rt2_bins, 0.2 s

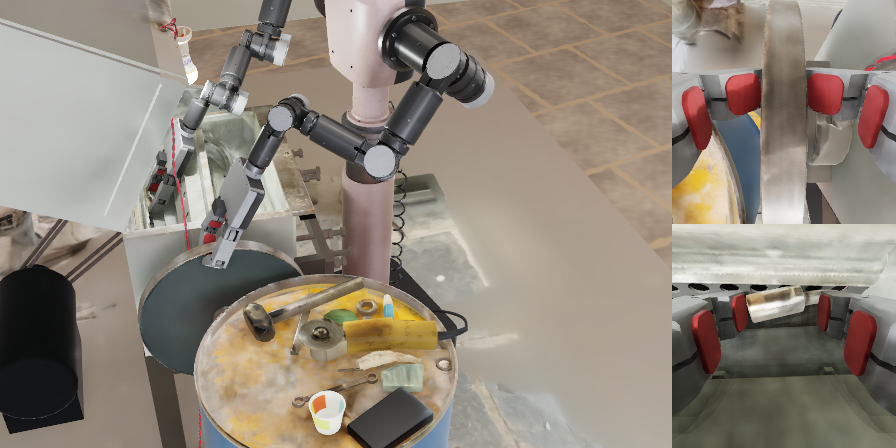R 582 -293 -114, 42 -21 -88, -29 -95 9, 78. L 619 278 82, 47 -12 -88, -25 -97 0, 12. Base. Head -10 60. Camera 1080 1779 1378, -38 -70 -61, -88 48 0

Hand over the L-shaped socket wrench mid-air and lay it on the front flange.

0 128 128 127 127 129 128 70 128 128 128 128 128 128 229 128 128 128 128 128
